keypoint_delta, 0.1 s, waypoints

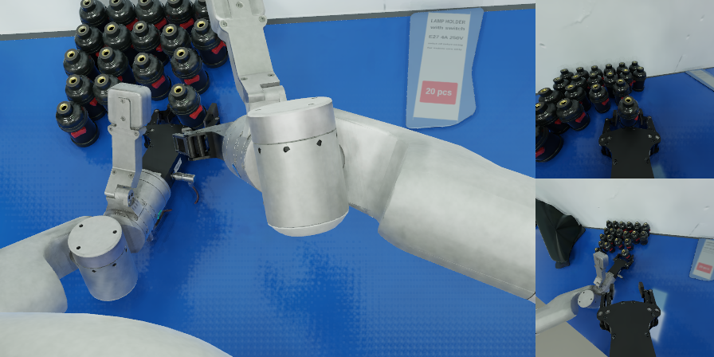R -178 657 389, -42 71 56, 91 30 30, 57. L -271 847 534, 25 33 91, 97 -1 -26, 50. Camera 861, -17 88 44, 98 19 0

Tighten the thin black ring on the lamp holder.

R500500500495498498503501501 L500501499503500499495499502
